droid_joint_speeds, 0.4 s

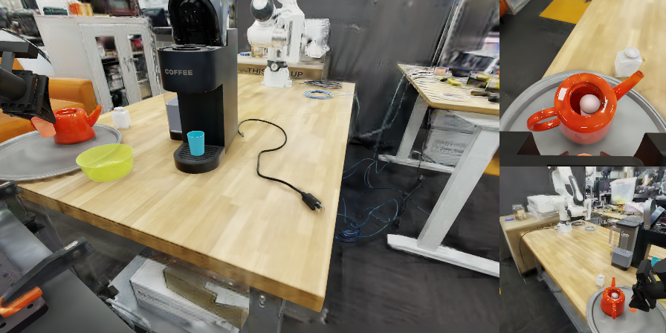R joints 47 113 65 7 12 11, 355 340 90, 67 41 -63, 51 -86 -2, 35. Camera 130 -445 323, 73 46 -51, 54 -84 2

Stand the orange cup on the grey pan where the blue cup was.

[0.02, 0.08, -0.03, 0.12, 0.00, 0.00, 0.62]
